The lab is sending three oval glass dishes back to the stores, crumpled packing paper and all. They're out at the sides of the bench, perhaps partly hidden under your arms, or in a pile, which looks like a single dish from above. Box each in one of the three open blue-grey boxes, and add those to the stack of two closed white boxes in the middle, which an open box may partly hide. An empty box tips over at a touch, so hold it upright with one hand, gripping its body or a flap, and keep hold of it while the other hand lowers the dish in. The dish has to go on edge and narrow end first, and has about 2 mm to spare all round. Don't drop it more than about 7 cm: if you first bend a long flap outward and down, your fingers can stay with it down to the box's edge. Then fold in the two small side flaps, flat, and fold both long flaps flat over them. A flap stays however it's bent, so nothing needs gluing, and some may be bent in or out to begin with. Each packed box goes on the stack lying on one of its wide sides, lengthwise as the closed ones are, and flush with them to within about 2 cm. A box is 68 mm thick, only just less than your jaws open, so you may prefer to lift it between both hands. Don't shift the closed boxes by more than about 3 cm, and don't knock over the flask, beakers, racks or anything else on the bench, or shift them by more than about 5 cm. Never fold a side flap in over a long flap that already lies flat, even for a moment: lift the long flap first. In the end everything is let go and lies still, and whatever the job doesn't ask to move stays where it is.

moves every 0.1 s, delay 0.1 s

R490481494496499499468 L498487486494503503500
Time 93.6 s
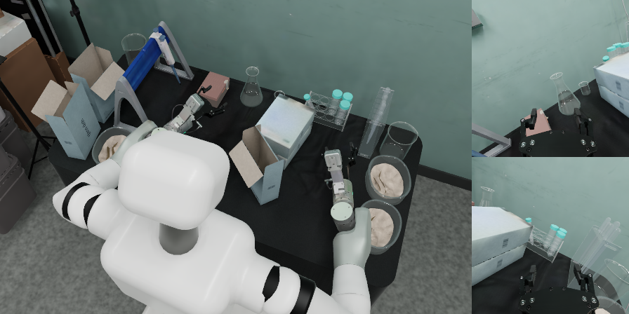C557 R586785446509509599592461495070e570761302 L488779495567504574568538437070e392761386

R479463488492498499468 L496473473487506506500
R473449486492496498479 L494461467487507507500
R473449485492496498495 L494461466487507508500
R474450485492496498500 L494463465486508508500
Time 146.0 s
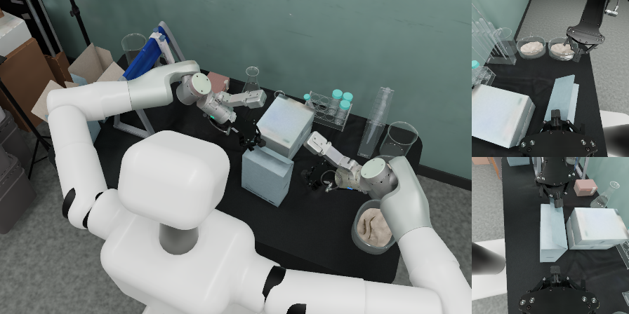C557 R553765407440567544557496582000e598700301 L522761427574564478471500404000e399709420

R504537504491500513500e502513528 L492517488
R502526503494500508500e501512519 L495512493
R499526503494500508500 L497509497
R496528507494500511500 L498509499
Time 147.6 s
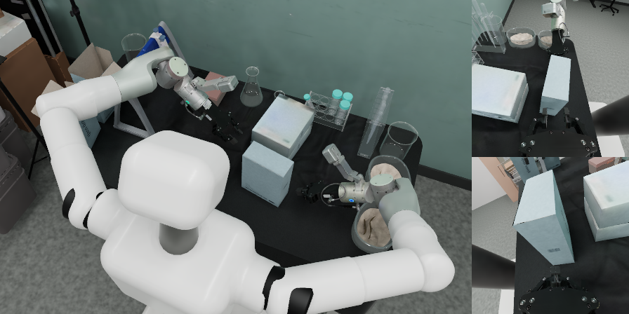C557 R551791409421552531552531580000e597712324 L504763439569559458459485410031e397709419

L494526505494504502500
L499527502495503501500
L502530499494504500500e522509506
L501534498494503501500e524509506
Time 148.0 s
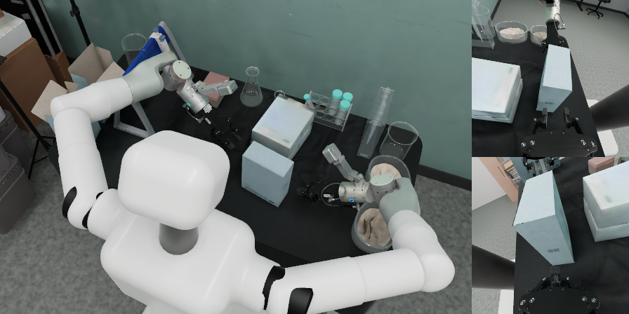C557 R551791409421552531552531580000e596712324 L503775440565555449453477415031e404713422

L500522500497502502500
L500516500497501501500
L501516499497501500500
L501518498497501501500
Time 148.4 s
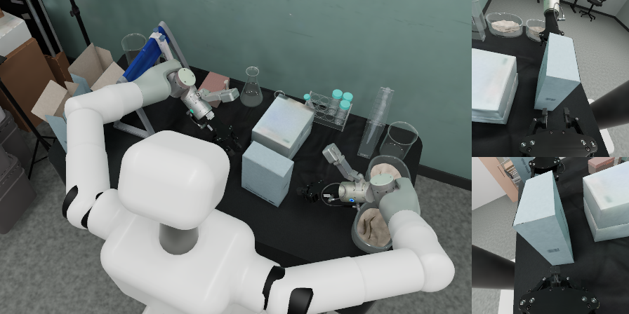C557 R551791409421552531552531580000e596712324 L503783440563554444451472417031e411717423

L501514498498502501500
L501511499
L500509500498501500500
L500509499e510500502
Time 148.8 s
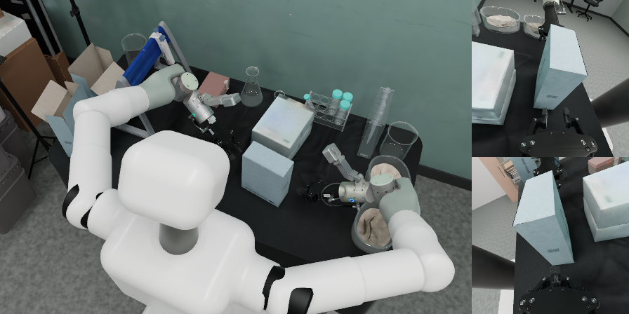C557 R551791409421552531552531580000e596712324 L503787439561553442449471419031e415719423

L501509499e510499502
L499509500499501501500
L500506501
L499505501
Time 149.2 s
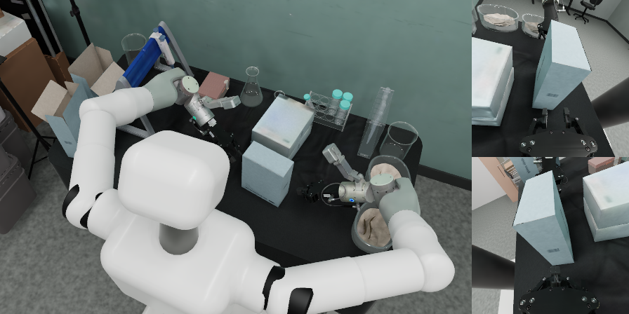C557 R551791409421552531552531580000e596712324 L503790439561552440449469420031e419719424

hold
hold
hold
hold
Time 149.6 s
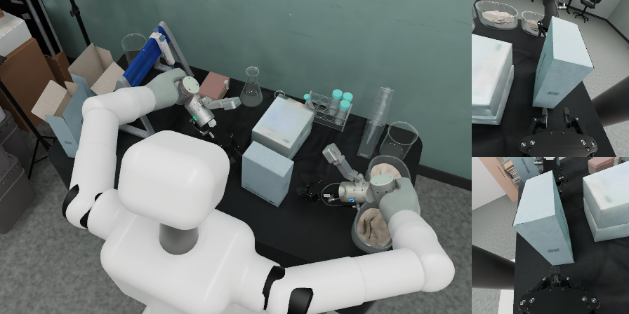C557 R551791409421552531552531580000e596712324 L503791439561552440449469420031e420718424

hold
R492504505 L508504495
R487507510 L514507492
R484508509499501501500 L515508490499501500500
R486506507 L512506491
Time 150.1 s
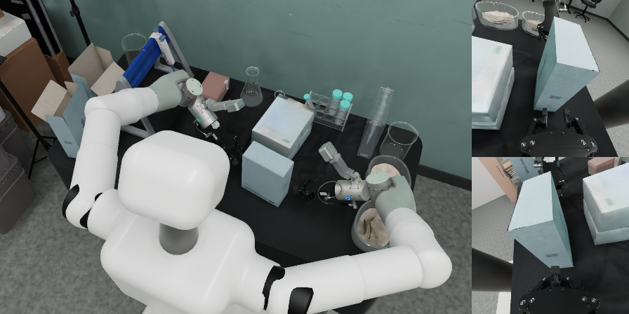C557 R548793413421552532553531579000e596713326 L507792437561552440448469420031e422719424

R488504505 L510504493
R489502505 L509502495
R492502503 L507501495
R493502502 L506501495
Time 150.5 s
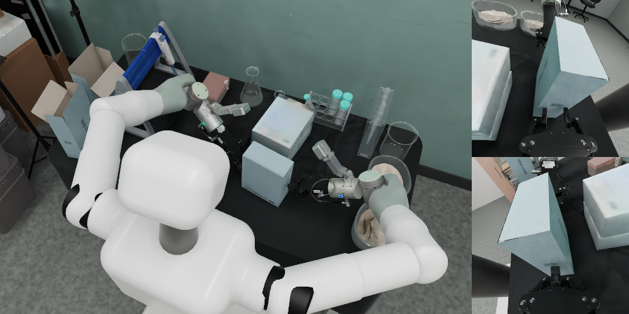C557 R544794415421552532553531579000e595713328 L510793435560552440448469420031e424719424

R493501503 L506501495e506496501
R491501504 L508500494e507495501
R490500504 L509500492
R490499504 L508499492
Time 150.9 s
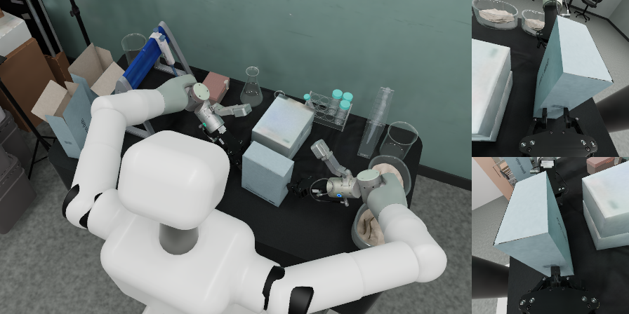C557 R544795415422553532554532578000e595714329 L510794435560553441449469420031e425718424

R490498503 L508499492
R490498503 L508499492
R490498503 L508499492
R490498503 L508499492
R490498502 L508499492
R490498502 L508498492
R490498502 L508498492
R490498502 L508499492
R490498502 L508499492
R490498502 L508498492
R490498502 L508498492
R490498502 L508499492
R490489502 L508490492
R490481502 L508481492500502499500
R489475501506498499500 L507476491503502495500
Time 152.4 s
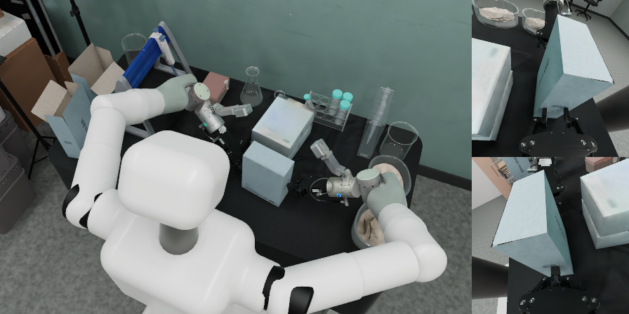C557 R544794415423555532555532577000e595712327 L510793435559555441450468420031e423716425

R488473502510498497500 L507475492507501492500
R487473500513498495500 L505476490510501490500
R486473499516498493500 L505477489513501488500
R485473497518498492500 L504478487514502487500
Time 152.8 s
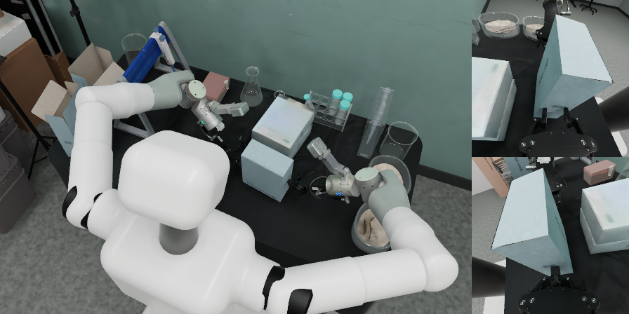C557 R544786415430558543557509581000e598708319 L510786434566558452447491416031e413708424

R485474496518497492500 L504478486514502487500
R485474495517497493500 L504477486514502487500
R485475496517497493500 L504477486514502487500
R485475496517497492500 L504477486514502487500
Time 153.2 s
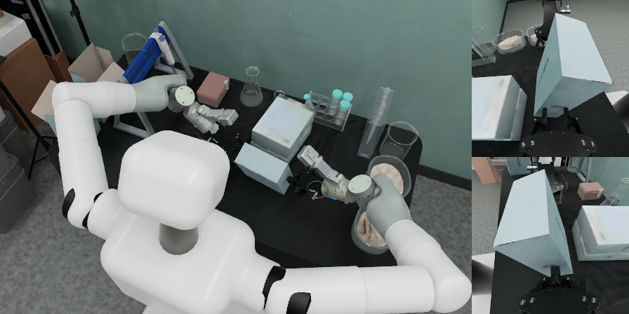C557 R543780414438557553556485582000e599706310 L509781433574557464447515416031e402704421

R485476496517497492500 L504477486514502487500
R486475497518497493500e499503477 L505477488514502487500
R487476498517497493500e499504480 L506477489514502487500
R488477501517498493500 L507477491514503487500
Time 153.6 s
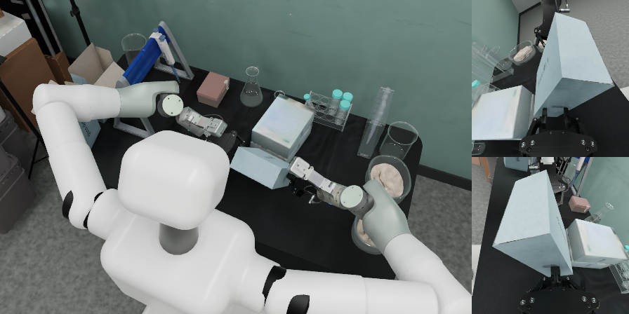C557 R543773414446551567550455574000e598706300 L509774433583552478452545425031e393702417

R489477502517498492500 L507477492514503487500
R490477504517497492500 L509477494514503487500
R491477505517497492500 L509477495514503487500
R491478506516497492500 L510478496514502488500
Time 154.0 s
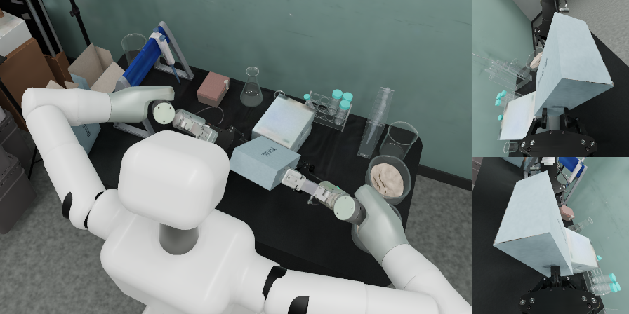C557 R544766416453542578540432561000e598706296 L510768437590542489461568438031e388702415

R491480506516497492500 L509479496514502488500
R493482511515497493500 L511482501513503489500
R495486515513497494500 L513485505511503490500
R498490524512497495500 L516489513510503491500
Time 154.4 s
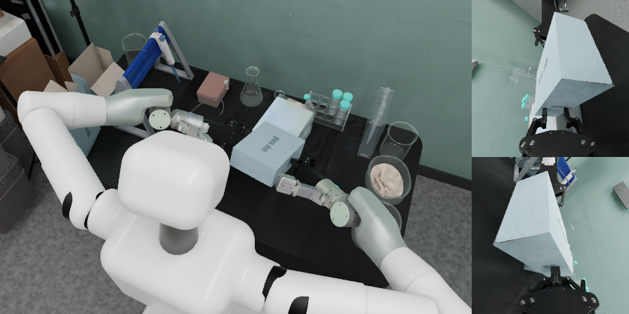C557 R546761421457533584531418548000e598706298 L512763441594533496469582452031e388704415

R500492530511497495500 L518493519509503492500
R501495533509497496500 L519496522507503493500
R501497533507497497500 L519498523505503495500
R499498527505497498500 L517499517503502496500
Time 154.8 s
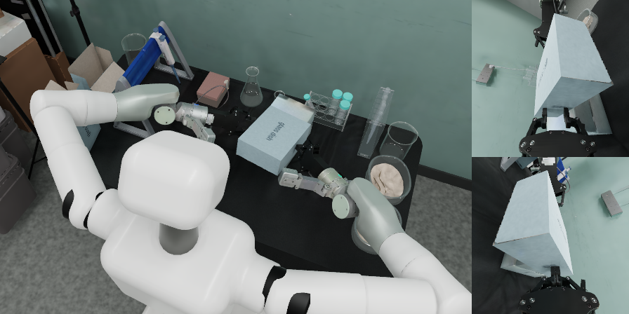C557 R551761433459526587524411538000e599708307 L517762454597526499476589462031e395707418

R499497528505497498500e498510524 L518498518504502496500
R501498532506497498500e497512527 L519499522504502496500
R499498529505497499500 L518499519504502496500
R499499529505497499500 L517500519504502496500
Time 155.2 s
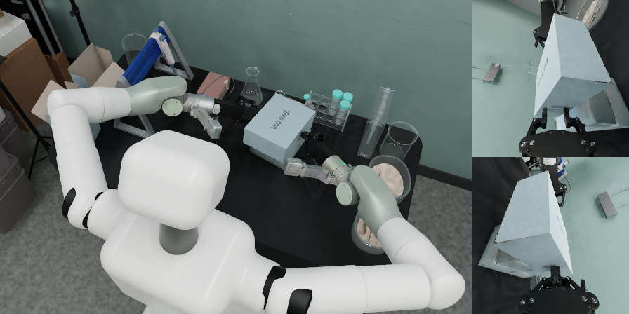C557 R556762446459522588520407532000e597711318 L522763467598522501480593469031e405711422

R500499531506497498500 L519500522503502496500
R499499526504498499500 L517500517502502497500
R497500523503498500500 L515501513502502497500
R496499521503498500500 L514501512501502497500
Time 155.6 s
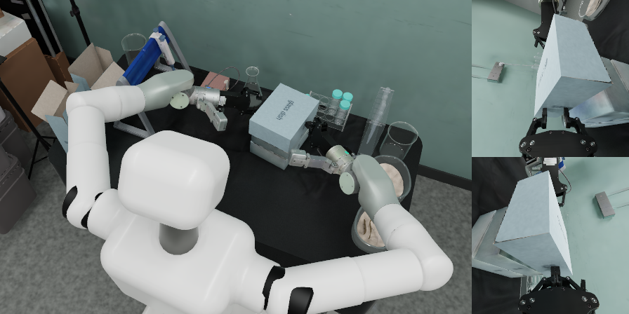C557 R559763455459519589517406528000e596713326 L526764475598519502482595473031e413714424

R495499519 L514501510
R493498513 L512500504
R492498511501497501500 L510500502
R491498510501497501500 L510500501
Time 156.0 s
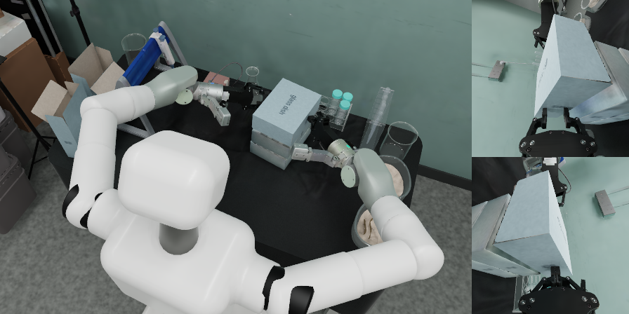C557 R562764461459519589516405527000e594715331 L528766481598519502483595473031e420718424

R492498510 L510500500
R491498508 L510499499
R491498508 L509499499
R491498508 L509500499
